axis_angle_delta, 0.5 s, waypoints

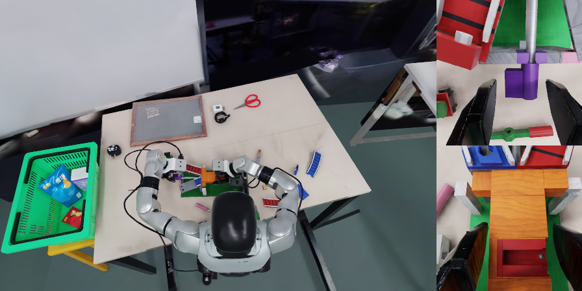R 297 71 71, 0 72 -69, 100 0 0, 58. L 299 243 79, -3 -26 -96, -100 -1 3, 42. Camera -153 31 1095, 51 2 -86, -1 -100 -2

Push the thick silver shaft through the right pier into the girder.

right position: -0.8 -7.6 9.8; rotation: 0.40 0.01 -0.92 19.4; gripper: 5.9
left position: 5.1 -1.7 12.6; rotation: -0.46 -0.88 0.11 30.0; gripper: 4.2
